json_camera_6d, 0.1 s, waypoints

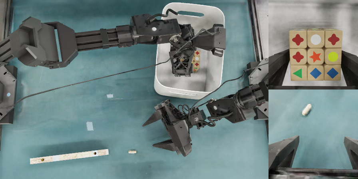R 48 138 753, -81 42 41, -45 -89 2, 61. L 172 -94 809, 37 25 89, -10 97 -23, 61. Camera 810, -1 -22 -97
{"right": {"position": [0.048, 0.138, 0.753], "rotation": [-0.378, 0.171, -0.910, -0.450, -0.893, 0.020], "gripper": 0.061}, "left": {"position": [0.172, -0.094, 0.809], "rotation": [0.922, 0.007, -0.386, -0.104, 0.968, -0.229], "gripper": 0.061}}

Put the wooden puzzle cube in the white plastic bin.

{"right": {"position": [0.047, 0.138, 0.753], "rotation": [-0.377, 0.171, -0.910, -0.451, -0.893, 0.019], "gripper": 0.061}, "left": {"position": [0.177, -0.101, 0.786], "rotation": [0.917, 0.020, -0.398, -0.119, 0.967, -0.226], "gripper": 0.061}}
